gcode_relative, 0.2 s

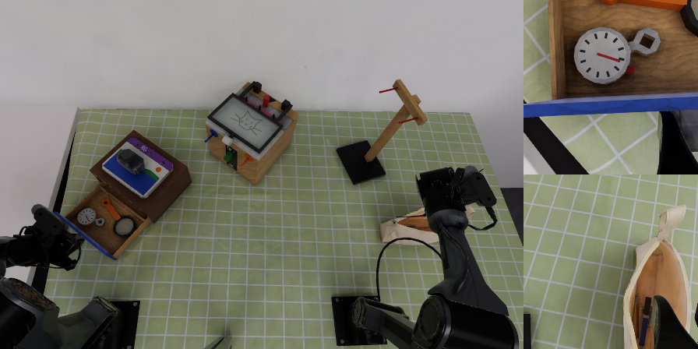R 226 -492 178, 9 -58 -81, -99 -15 0, 22. L 188 400 64, 41 -32 -86, -59 -81 2, 14. Camera -9 4 851, 44 -8 -90, -2 -100 7

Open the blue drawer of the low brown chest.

T1 G91 G1 X0.0 Y0.0 Z0.0 A0.0 B0.0 C0.0 S23.5
T2 G91 G1 X-1.6 Y1.5 Z0.0 A0.0 B0.0 C0.0 S7.1
